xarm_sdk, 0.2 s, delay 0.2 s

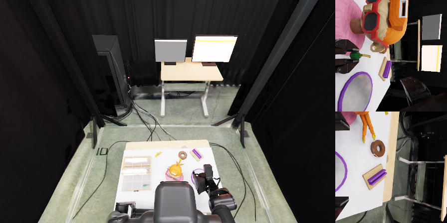R 364 -237 151, 82 8 -57, 12 -99 3, 105. L 289 -110 66, 94 -26 -22, -27 -96 -2, 13. Camera -42 38 1211, 68 -4 -73, -3 -100 2
right.set_servo_cartesian([364.0, -236.6, 151.4, 177.5, -55.3, 8.8])
right.set_gripper_position(850)
left.set_servo_cartesian([288.8, -110.0, 66.5, -175.8, -77.5, -20.0])
left.set_gripper_position(104)

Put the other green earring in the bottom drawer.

left.set_servo_cartesian([288.5, -131.7, 96.6, -126.7, -79.7, -86.7])
left.set_gripper_position(44)
